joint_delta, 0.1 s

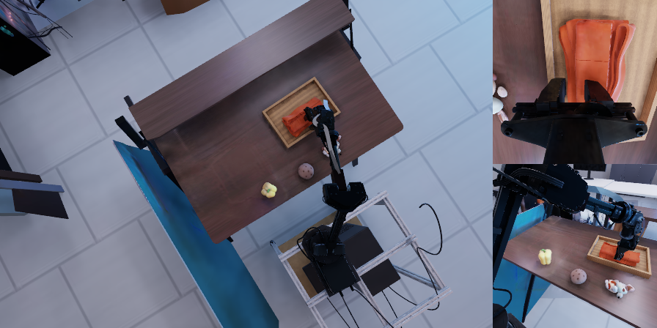R joints -24 32 -11 6 62 55, 395 -155 40, 13 3 -99, 98 14 13, 22. Camera 239 168 1171, 11 -5 -99, -45 -90 0

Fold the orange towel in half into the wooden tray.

R502498497500501499502
